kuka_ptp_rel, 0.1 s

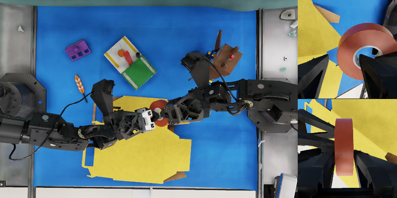R joints -5 -12 32 31 34 47, -25 -59 207, -23 63 -74, 22 -71 -67, 20. L joints -14 2 24 45 28 -152, -40 -9 180, 18 -70 -69, 19 -67 72, 37. Camera 3 -3 722, 2 0 -100, 2 -100 0

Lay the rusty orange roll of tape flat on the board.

R: PTP_REL {A1 0.04, A2 0.08, A3 -0.19, A4 -0.16, A5 0.29, A6 0.11}
R: GRIP(0.0)
L: PTP_REL {A1 0.11, A2 0.02, A3 -0.21, A4 -0.32, A5 0.23, A6 0.30}
L: GRIP(36.7)
